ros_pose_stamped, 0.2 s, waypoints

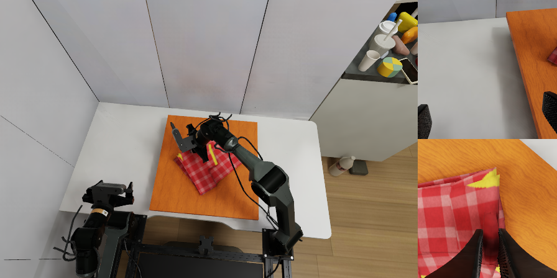R 304 80 211, 5 36 -93, 82 51 24, 12. L 106 326 266, 84 7 -54, 6 -100 -5, 100. Camera -104 -17 1090, 47 3 -88, 10 -99 2
right_pose: {position: {x: 0.3036, y: 0.0800, z: 0.2108}, orientation: {x: -0.462, y: -0.868, z: -0.171, w: 0.063}}
right_gripper: {position: 0.0117}
left_pose: {position: {x: 0.1063, y: 0.3261, z: 0.2658}, orientation: {x: -0.877, y: -0.015, z: -0.480, w: 0.034}}
left_gripper: {position: 0.0998}

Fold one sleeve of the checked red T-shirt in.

right_pose: {position: {x: 0.3071, y: 0.0541, z: 0.2895}, orientation: {x: -0.385, y: -0.890, z: -0.242, w: 0.004}}
right_gripper: {position: 0.0000}
